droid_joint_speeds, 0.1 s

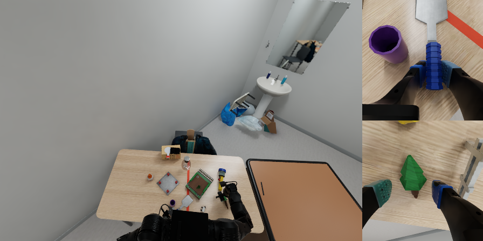R joints 26 39 -29 60 41 15 -66, 249 -298 37, -14 -5 -99, 26 -97 1, 55. L joints 16 -43 48 88 -18 7 -9, 142 77 22, 52 -51 -69, -71 -70 -2, 20. Camera -75 47 1195, 70 1 -72, 4 -100 2

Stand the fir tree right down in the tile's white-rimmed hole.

[0.01, -0.06, -0.04, -0.16, -0.06, 0.04, 0.13, 0.43, 0.00, 0.00, 0.00, 0.00, 0.00, 0.00, 0.00, 1.00]
